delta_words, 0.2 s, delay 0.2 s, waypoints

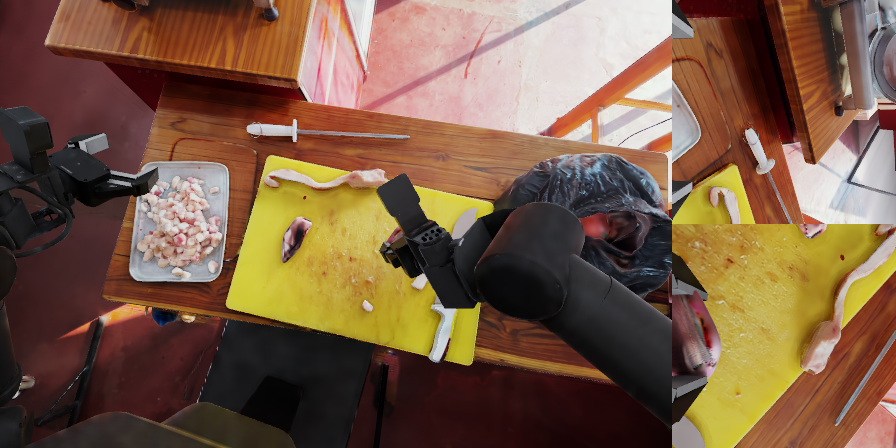R 131 598 87, -5 95 31, 86 -12 50, 64. L -349 536 231, 44 60 67, 85 -2 -53, 107. Camera 734, 0 98 19, 100 0 0

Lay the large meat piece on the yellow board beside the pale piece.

R left 35 down 14 near 3 cw 1 close 40
